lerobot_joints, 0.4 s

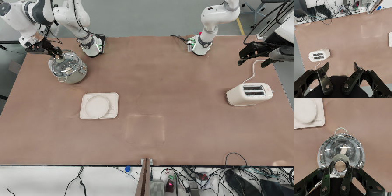R joints -14 -51 -18 -169 -15 119 -16, 237 -664 223, -1 0 -100, -1 -100 0, 47. L joints 5 -3 -15 -86 1 86 -1, 533 448 515, 3 1 -100, -13 -99 -1, 84. Camera 827 29 935, -34 -2 -94, 0 100 -2
{"right_j1.pos": -14.1, "right_j2.pos": -51.1, "right_j3.pos": -17.9, "right_j4.pos": -169.2, "right_j5.pos": -15.2, "right_j6.pos": 118.8, "right_j7.pos": -15.7, "right_grip.pos": 55, "left_j1.pos": 5.4, "left_j2.pos": -2.8, "left_j3.pos": -15.5, "left_j4.pos": -86.3, "left_j5.pos": 0.7, "left_j6.pos": 86.4, "left_j7.pos": -1.3, "left_grip.pos": 100}

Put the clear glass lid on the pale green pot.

{"right_j1.pos": -14.1, "right_j2.pos": -48.4, "right_j3.pos": -19.9, "right_j4.pos": -169.9, "right_j5.pos": -15.9, "right_j6.pos": 122.8, "right_j7.pos": -17.5, "right_grip.pos": 8, "left_j1.pos": 5.4, "left_j2.pos": -2.8, "left_j3.pos": -15.5, "left_j4.pos": -86.3, "left_j5.pos": 0.7, "left_j6.pos": 86.4, "left_j7.pos": -1.3, "left_grip.pos": 100}
